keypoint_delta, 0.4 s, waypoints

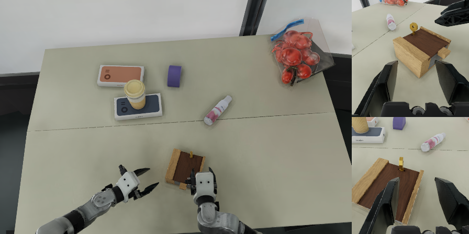R 63 943 260, -6 38 92, 100 -3 7, 45. L -93 945 240, 81 30 51, 53 1 -85, 49. Camera 1058, -2 90 43, 100 2 0

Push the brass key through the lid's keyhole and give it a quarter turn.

R586489491437516458438517500 L500500500502500496497500504
